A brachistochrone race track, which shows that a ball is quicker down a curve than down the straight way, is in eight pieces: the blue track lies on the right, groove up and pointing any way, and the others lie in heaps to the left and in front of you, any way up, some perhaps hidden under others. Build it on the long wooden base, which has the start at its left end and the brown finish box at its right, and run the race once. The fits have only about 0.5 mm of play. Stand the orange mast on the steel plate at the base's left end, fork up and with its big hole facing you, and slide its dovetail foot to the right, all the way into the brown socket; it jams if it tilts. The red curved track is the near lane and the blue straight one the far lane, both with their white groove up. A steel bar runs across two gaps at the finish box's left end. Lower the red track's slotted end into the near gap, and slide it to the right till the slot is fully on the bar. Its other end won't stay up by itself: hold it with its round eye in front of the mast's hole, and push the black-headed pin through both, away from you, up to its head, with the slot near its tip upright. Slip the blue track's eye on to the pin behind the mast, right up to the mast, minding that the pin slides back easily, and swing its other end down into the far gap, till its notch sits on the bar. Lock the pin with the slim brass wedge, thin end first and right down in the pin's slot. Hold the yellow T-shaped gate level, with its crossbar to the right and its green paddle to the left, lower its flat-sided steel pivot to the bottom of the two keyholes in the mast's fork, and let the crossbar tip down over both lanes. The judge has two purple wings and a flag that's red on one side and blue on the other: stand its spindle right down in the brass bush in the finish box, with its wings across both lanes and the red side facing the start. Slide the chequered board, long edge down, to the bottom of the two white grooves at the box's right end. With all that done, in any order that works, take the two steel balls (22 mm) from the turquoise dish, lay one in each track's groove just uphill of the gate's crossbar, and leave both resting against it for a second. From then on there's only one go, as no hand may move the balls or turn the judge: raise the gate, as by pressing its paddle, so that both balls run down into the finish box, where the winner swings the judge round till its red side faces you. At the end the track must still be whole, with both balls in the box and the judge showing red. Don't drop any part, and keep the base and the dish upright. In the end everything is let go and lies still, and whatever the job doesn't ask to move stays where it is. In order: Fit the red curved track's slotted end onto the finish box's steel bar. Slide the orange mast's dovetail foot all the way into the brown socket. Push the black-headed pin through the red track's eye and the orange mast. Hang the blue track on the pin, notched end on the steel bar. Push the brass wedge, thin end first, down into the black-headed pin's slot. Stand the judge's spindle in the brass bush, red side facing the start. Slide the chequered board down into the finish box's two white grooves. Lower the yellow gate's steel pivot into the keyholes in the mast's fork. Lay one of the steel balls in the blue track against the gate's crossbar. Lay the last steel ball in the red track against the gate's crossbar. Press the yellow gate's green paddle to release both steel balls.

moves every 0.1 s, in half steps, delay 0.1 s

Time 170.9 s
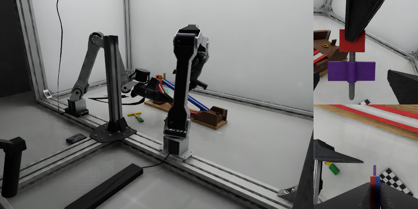C521 R532590511471595513585532459010 L519596509592522467476465409082

R554480510504514480492 L464502513
R554486510506516481492 L486512513510504507500
R570490508505520474492 L501512513518506508500
R558490507505516478492 L505504513514504504500
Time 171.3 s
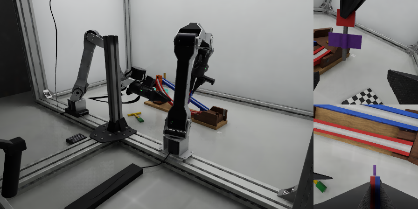C521 R544588513488598517584519450010 L515597512590528466474472408082

R559494505507516479492 L528506510519508502500
R571498502507522475492 L545520511528512505500
R555498499504518480492 L538514508519508506500
R552504496503516482492 L538512508520510504500
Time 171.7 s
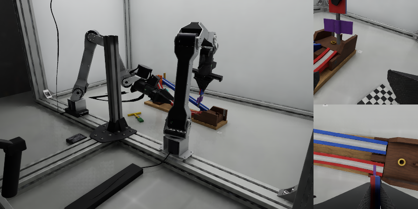C521 R555587514504597522580510441010 L521598514588534466469485406082

R566510498506520476492 L547516511528514505500
R549508497505516483492 L535512510517508505500
R535510493503512488492 L535508509518510503500
R537510494504514486492 L539512510526518505500
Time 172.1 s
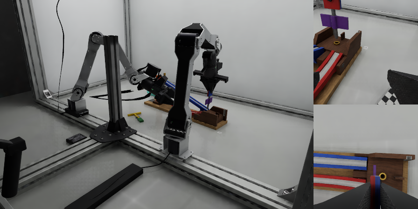C521 R563589514517595524575503434010 L527600515584542465462500408082

R528506495502510490492 L531510509517512505500
R513502495 L530504511516510503500
R507498499 L529508508520514504500
R507498499 L528510510517512505500
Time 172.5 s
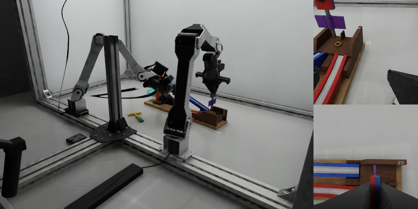C521 R566590514522594525572501431010 L533602517579549464453512413082

R505498498 L525506508516512504500
R505498498 L520504509514512504500
R505498498 L517504507512512503500
R503500499 L515504506510510502500
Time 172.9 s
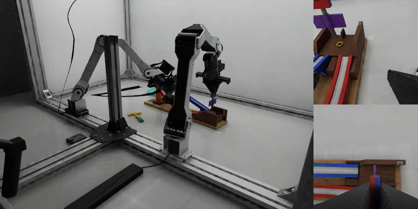C521 R567590514522594524572501431010 L537602519575554463445521419082

L510506502506506502500
L509506504507508503500
L510508507511512505500
L510506507507508503500
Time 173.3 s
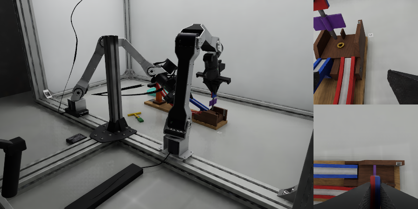C521 R567590514523594524572501431010 L539602520572558462440525424082

L507504503
L500506500
L498510499
L498510499
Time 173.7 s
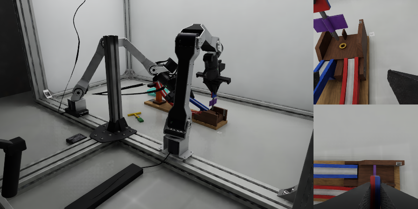C521 R567590514523594524572501431010 L540601520572558462439526425082

L496510498
L498506499
hold
hold
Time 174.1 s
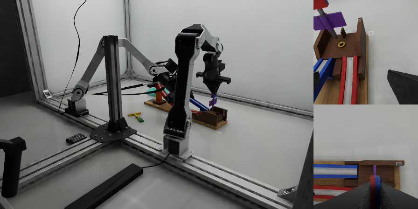C521 R567590514523594524572501431010 L540602520572558462439526425082

hold
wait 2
R494500498
R489500495
R491506496
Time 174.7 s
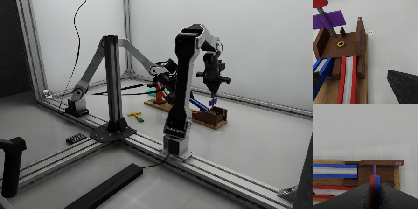C521 R567590513523594524572501430010 L540603520571559462439525425082

R494512499
R498518499
R498512499
R498506499
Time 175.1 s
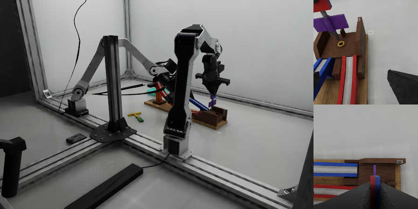C521 R566591513523594525572501430010 L540603520571559462439525425082

hold
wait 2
R498508499
R498514499
R499514497
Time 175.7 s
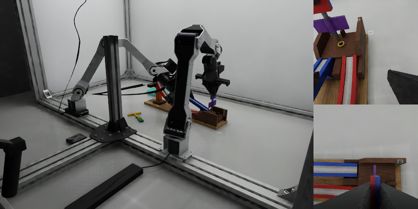C521 R566592513523594525572501430010 L540603520571559462439525425082

R501514498
R501516498
R501514498
R499512497
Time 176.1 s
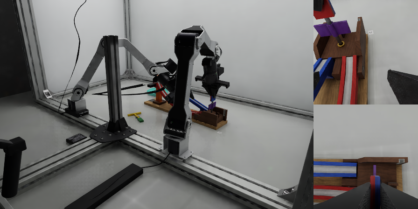C521 R566595513523594525572501430010 L540603520571559462439525425082

R499510497
R501514498
R503518499
R503516499
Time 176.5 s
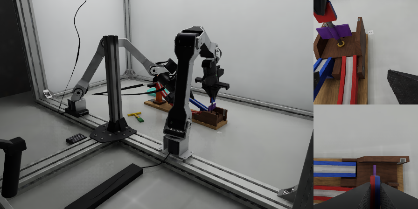C521 R566597513523594525572501430010 L540603520571559462439525425082

R501514498
R500516500
R500516500
R501516498
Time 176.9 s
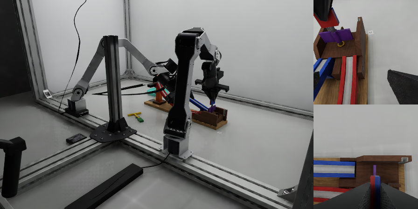C521 R566599513523594525572501430010 L540603520571559462439525425082

R501516498
R501516498
R500510500
R500500500
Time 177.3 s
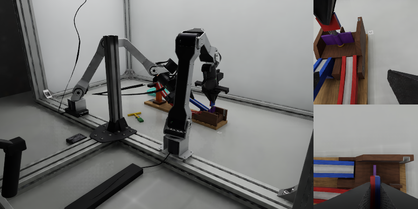C521 R566600513523594525572501430010 L540603520571559462439525425082

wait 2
R499504497
R499504497500500500522
R501504498500500500522
R500502500500500500516
hold
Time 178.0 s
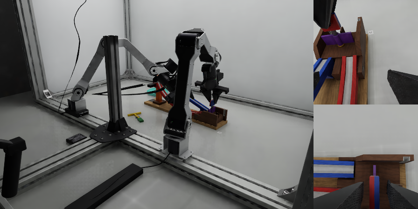C521 R566601513523594525572501430030 L540603520571559462439525425082

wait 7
R499488497
R495478496
R495462491 L497506492504502506500
R497450486 L494512482508506512500
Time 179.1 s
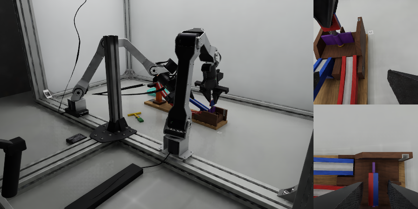C521 R565599512522595524572500430030 L540603520570560462438525425082

R507442473504506500500 L489514474512512518506
R512440462505510498500 L486514468514514523506
R525448447507514499500 L481512468516516524500
R530456439507516499500 L477508468516518524500
